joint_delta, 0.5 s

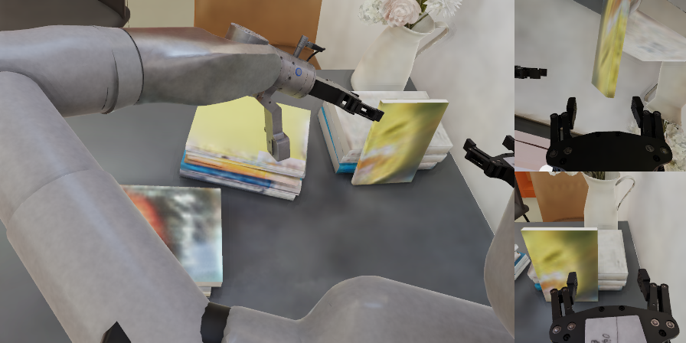R joints 1 21 2 -128 17 53 17, 490 -166 221, 87 39 -30, 42 -91 3, 70. L joints -92 53 107 -94 77 -18 20, 511 54 205, 36 -83 -43, 74 54 -40, 65. Camera -70 197 737, 59 0 -81, 23 -96 17

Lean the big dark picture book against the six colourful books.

L619538384487490487528501
